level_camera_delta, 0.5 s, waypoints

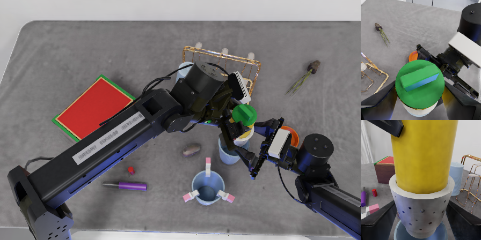R 131 700 300, -85 14 51, 52 0 86, 62. L 125 606 302, 73 65 18, 25 -1 -97, 55. Camera 864, -2 90 44, 100 3 0

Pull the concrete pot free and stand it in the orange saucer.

R500500500500500500459 L499480500500500500458
